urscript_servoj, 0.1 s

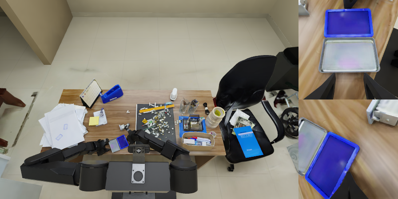R joints -26 9 64 -86 -47 -4 55, 328 127 8, 7 61 -79, 79 -51 -33, 0. L joints 21 -72 -71 107 40 -15 -13, 258 266 29, 28 -55 -79, -90 -45 -1, 43. Camera -108 -45 1263, 54 0 -84, 1 -100 0
servoj([-0.4620, 0.1524, 1.1228, -1.4996, -0.8163, -0.0776, 0.9650]) # right
rq_move(255) # right
servoj([0.3678, -1.2491, -1.2340, 1.8609, 0.7021, -0.2637, -0.2341]) # left
rq_move(145) # left

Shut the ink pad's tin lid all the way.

servoj([-0.4627, 0.1503, 1.1255, -1.4957, -0.8200, -0.0771, 0.9736]) # right
servoj([0.3436, -1.2298, -1.2453, 1.7847, 0.6715, -0.2850, -0.1287]) # left
rq_move(146) # left
